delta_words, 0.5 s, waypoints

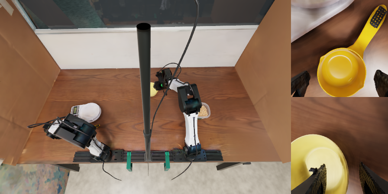R 80 912 711, -38 80 46, 91 25 33, 44. L -441 919 331, 13 93 34, 92 1 -38, 91. Camera 959, -1 83 56, 100 1 0

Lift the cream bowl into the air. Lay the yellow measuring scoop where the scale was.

R left 3 down 20 away 10 cw 1 close 20 L right 7 down 16 away 5 tipnear 1 ccw 1 tipright 2 close 11
